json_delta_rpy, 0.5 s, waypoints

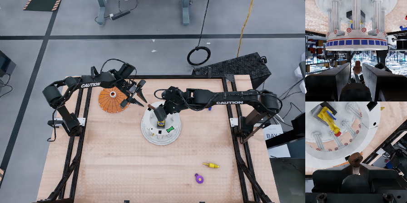R 62 -2 196, 7 70 -71, -66 57 49, 13. L 111 71 172, -55 -75 -36, 81 -59 1, 22. Camera -265 1 1040, 41 3 -91, 1 -100 -2

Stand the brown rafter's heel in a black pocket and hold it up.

{"right": {"position": {"x": 0.3, "y": 0.6, "z": -14.7}, "rotation": {"roll": 0.5, "pitch": -0.1, "yaw": 0.8}, "grip": 0.00}}
